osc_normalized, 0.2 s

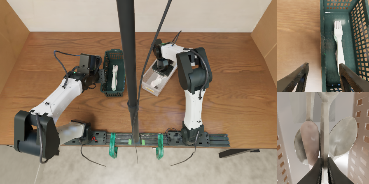R 375 -148 31, 12 -13 -98, -57 -82 4, 9. L 299 197 135, 63 -7 -77, -4 -100 6, 47. Camera -182 -16 838, 48 1 -88, 1 -100 -1

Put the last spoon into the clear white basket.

[0.002, -0.002, 0.000, 0.005, -0.003, 0.001, 1.00, 0.000, 0.000, 0.000, 0.000, 0.000, 0.000, -0.04]
